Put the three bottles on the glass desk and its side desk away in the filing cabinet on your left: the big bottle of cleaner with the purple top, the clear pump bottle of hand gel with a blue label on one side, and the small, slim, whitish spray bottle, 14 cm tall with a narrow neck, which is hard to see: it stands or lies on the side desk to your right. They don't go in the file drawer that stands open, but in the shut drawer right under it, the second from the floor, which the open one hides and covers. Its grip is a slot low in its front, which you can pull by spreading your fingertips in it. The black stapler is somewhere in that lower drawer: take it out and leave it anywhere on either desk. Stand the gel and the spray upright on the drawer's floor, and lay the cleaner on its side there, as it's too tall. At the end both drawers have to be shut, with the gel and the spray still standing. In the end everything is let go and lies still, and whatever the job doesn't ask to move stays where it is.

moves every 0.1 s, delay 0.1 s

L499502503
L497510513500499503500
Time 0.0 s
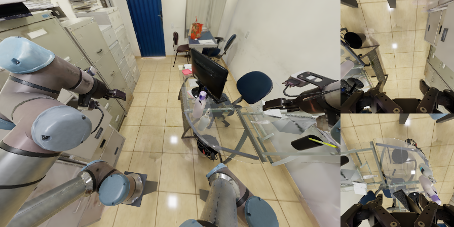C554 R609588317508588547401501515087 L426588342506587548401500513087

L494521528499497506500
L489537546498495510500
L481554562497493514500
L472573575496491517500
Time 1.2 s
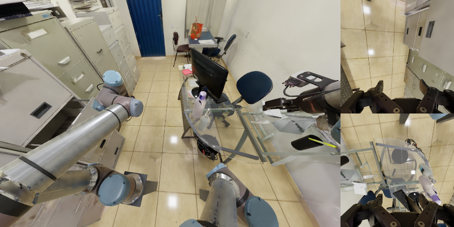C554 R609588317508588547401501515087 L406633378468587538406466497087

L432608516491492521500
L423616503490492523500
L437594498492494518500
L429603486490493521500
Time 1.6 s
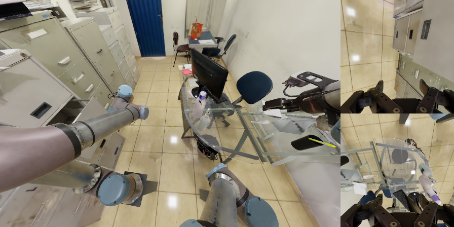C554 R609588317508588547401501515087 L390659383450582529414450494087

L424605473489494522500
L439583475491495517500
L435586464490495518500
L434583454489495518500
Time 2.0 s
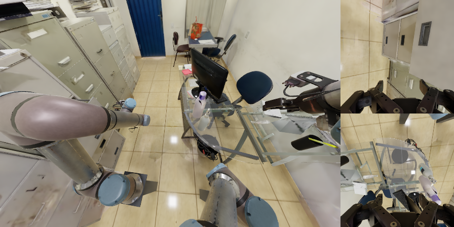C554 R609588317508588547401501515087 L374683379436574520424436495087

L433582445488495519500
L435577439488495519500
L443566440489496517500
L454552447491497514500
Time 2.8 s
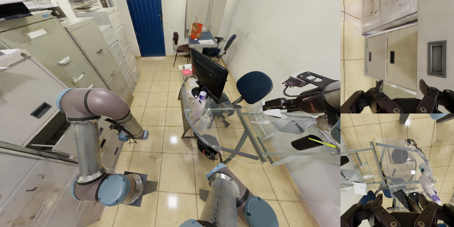C554 R609588317508588547401501515087 L349712356419558505442419502087

L497504496
L498502498
L499501499
hold
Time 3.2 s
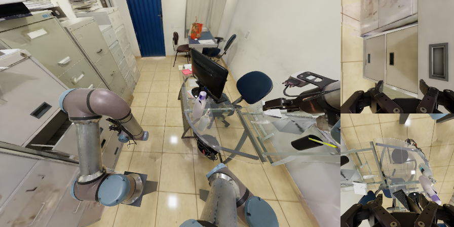C554 R609588317508588547401501515087 L348713355418557504443418503087

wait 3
L496501501
L493501501
L488503502
L484503504
L481504504
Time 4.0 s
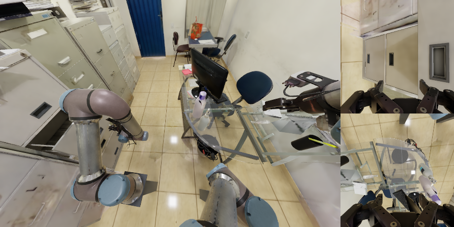C554 R609588317508588547401501515087 L347714355418557504443418503087

L479504505
L478504505
L477505505
L478505505
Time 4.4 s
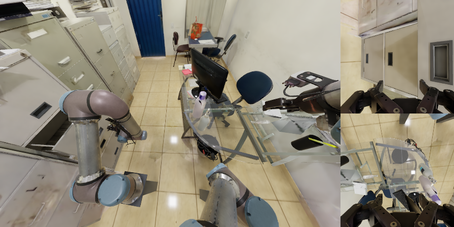C554 R609588317508588547401501515087 L342715355418557504443418503087

L479504504
L483503504
L486502503
L489501502
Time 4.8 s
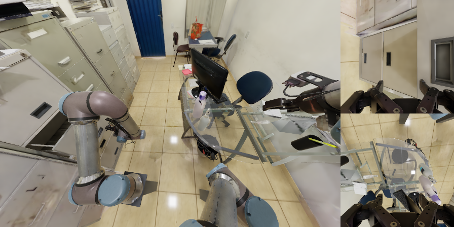C554 R609588317508588547401501515087 L337716356418557504443418503087

L492501502
L493500502
L494500502
L494500502
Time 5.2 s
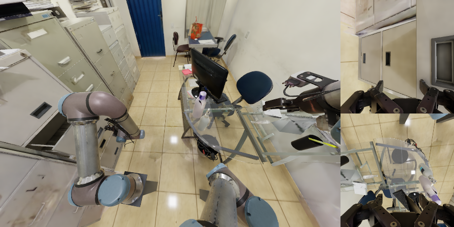C554 R609588317508588547401501515087 L334716356418557504443418503087

L494500501
L493500501
L492500501
L490500501
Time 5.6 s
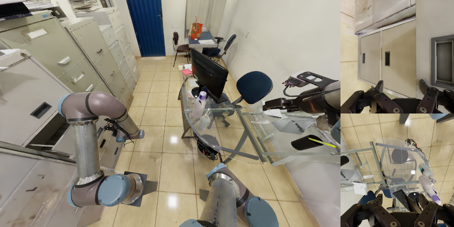C554 R609588317508588547401501515087 L333716357418557504443418503087

L488500501
L485500502
L483500502
L480500502
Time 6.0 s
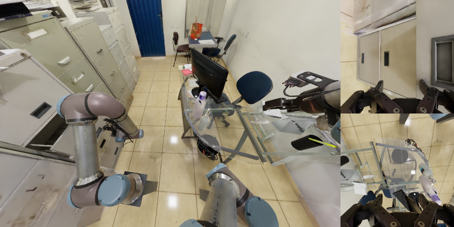C554 R609588317508588547401501515087 L330716357418557504443418503087

L478500502
L477500502
L476500502
L476500502
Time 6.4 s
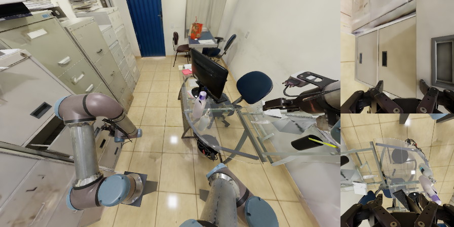C554 R609588317508588547401501515087 L325716357418557504443418503087

L476500502
L476500502
L475500502
L475499502
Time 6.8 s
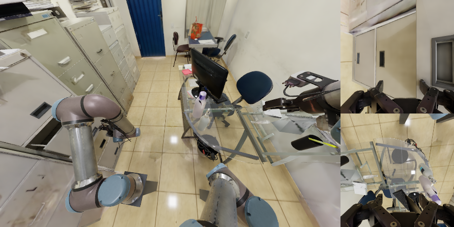C554 R609588317508588547401501515087 L320716357418557504443418503087

L475499502
L475499502
L475499502
L475499502
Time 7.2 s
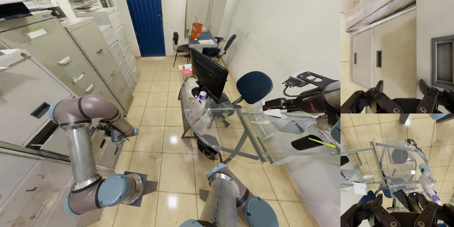C554 R609588317508588547401501515087 L314716358418557504443418503087

L475499502
L476500501
L478500501
L480500501
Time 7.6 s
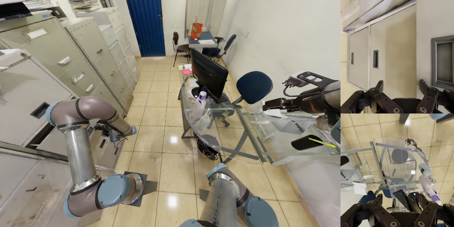C554 R609588317508588547401501515087 L308716358418557504443418503087

L481500501
L483499501
L485499501
L486499501
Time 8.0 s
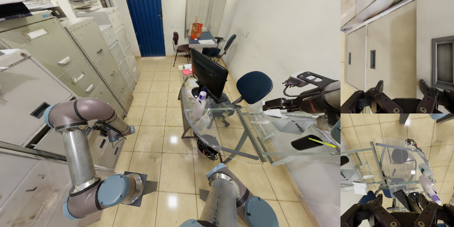C554 R609588317508588547401501515087 L304716358418557504443418503087

L488499501
L489499502
L490500502
L490500502
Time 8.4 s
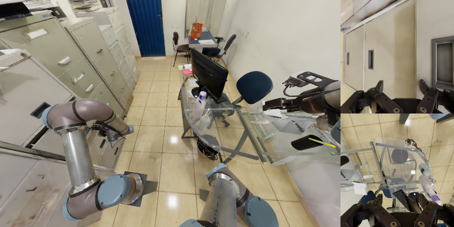C554 R609588317508588547401501515087 L301716358418557504443418503087

L491500501
L494500501
L494500501
L495500501
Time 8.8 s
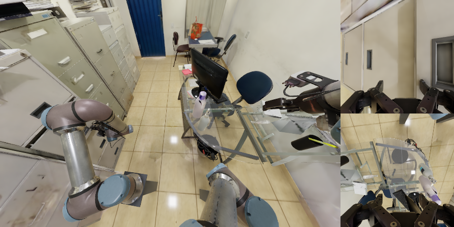C554 R609588317508588547401501515087 L299716358418557504443418503087

L495499501
L495499501
L495499501
L495499501
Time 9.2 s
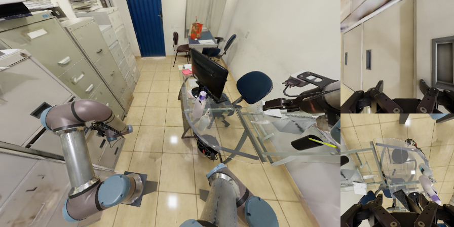C554 R609588317508588547401501515087 L298716358418557504443418503087

L495500501
L495500501
L495500501
L495499501
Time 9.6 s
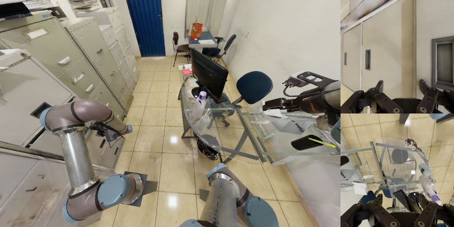C554 R609588317508588547401501515087 L297716358418557504443418503087

L495499501
L495499501
L495500501
L496500501
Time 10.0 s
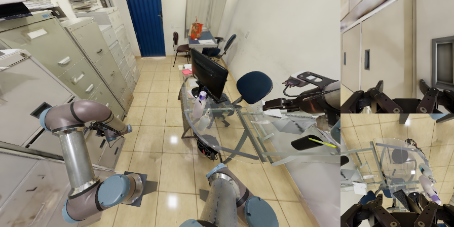C554 R609588317508588547401501515087 L296716358418557504443418503087

L497500501
hold
hold
hold
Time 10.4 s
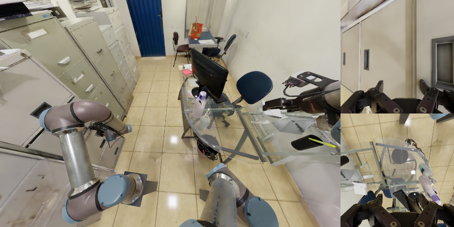C554 R609588317508588547401501515087 L295716358418557504443418503087

hold
L499499501
L498499501
L496499501
L493499501
L491500501
L490500501
L489500501
L489499501
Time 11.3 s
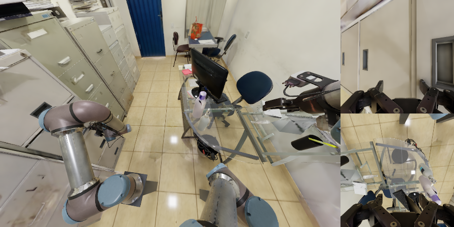C554 R609588317508588547401501515087 L293716358418557504443418503087

L490500501
L492500501
L493500501
L494500501
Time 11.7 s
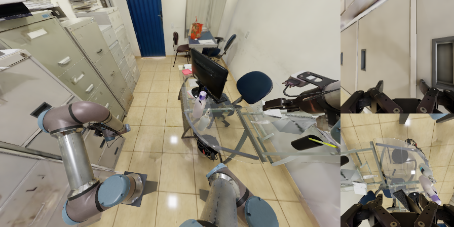C554 R609588317508588547401501515087 L291716359418557504443418503087

L495500501
L495500501
L496499501
L496499501
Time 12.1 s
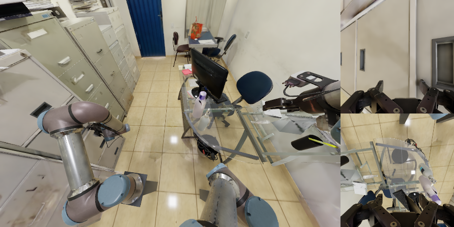C554 R609588317508588547401501515087 L290716359418557504443418503087

L497499501
L497499501
L497499501
L498499501
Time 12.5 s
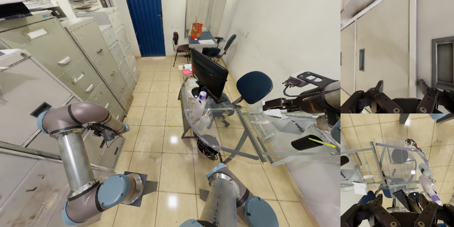C554 R609588317508588547401501515087 L289716359418557504443418503087

L498500501
L498500501
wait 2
L502495500
L506491500
L518479499
L529467499
L539458500
L544453499
L539458500
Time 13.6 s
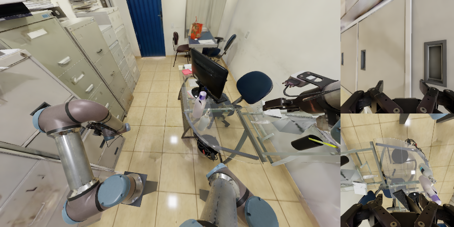C554 R609588317508588547401501515087 L295710358418557503443418503087

L532465500
L522476500
L514485500
L508491501
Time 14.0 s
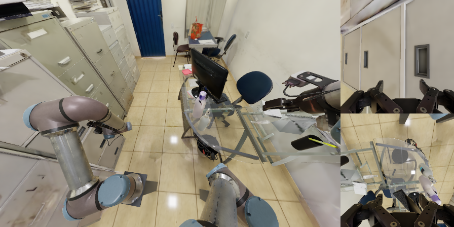C554 R609588317508588547401501515087 L302701358418557503443418503087

L504495501
L502497501
L501498501
L501498501
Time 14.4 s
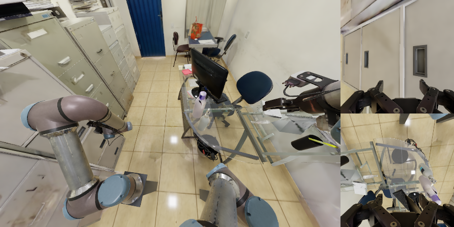C554 R609588317508588547401501515087 L304700358418557503443418503087

hold
hold
hold
hold
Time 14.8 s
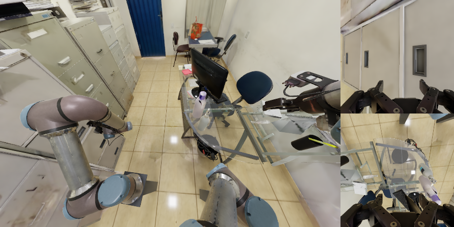C554 R609588317508588547401501515087 L304699358418557504443418503087

hold
L498506501
L495521504
L491545508
L486574510
L482602508
L481627501
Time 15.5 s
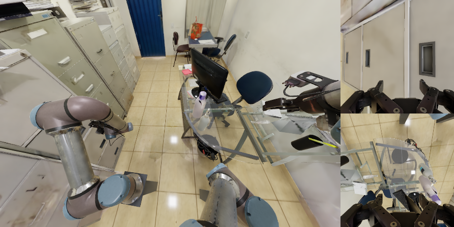C554 R609588317508588547401501515087 L302708360418557504443418503087

L485605498
L487617488
L490624477
L493599479
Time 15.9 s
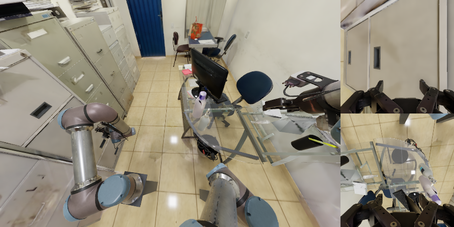C554 R609588317508588547401501515087 L298735360418557504443418503087

L496606470
L499603464
L501598462
L502580465
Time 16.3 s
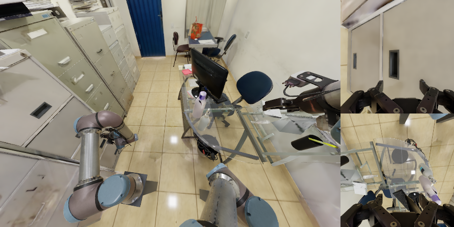C554 R609588317508588547401501515087 L297761354418557504443418503087

L502556474
L501534483
L500518490
L500509495
